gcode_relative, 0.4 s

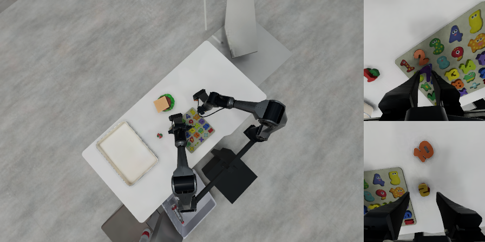R 332 -165 51, 1 0 -100, -15 -99 0, 59. L 333 55 36, 1 -1 -100, -46 -89 0, 26. Camera 290 79 943, 9 -8 -99, -66 -75 0

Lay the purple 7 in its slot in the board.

T1 G91 G1 X0.0 Y0.0 Z0.0 A0.0 B0.0 C0.0 S60.1
T2 G91 G1 X-0.9 Y-1.2 Z-3.6 A0.5 B0.0 C-0.4 S20.8
